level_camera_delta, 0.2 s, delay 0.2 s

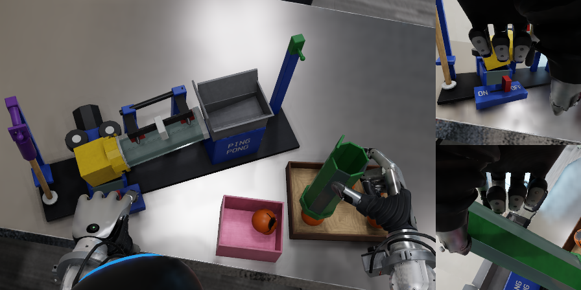R 240 668 311, -88 0 48, -48 1 -88, 46, tips 7 -73 140, 8 -137 137, 15 -88 86, 26 -93 78, 38 -100 70. L -58 786 263, 41 91 11, -9 -7 99, 63, tips -2 66 132, -2 151 131, 11 95 81, 26 99 78, 41 103 69. Camera 865, 8 89 46, 100 -9 0

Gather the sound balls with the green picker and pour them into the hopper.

R504504499499501499454t500500500i500500500m500500500r500500500 L500500500500500500503t500500500i500500500
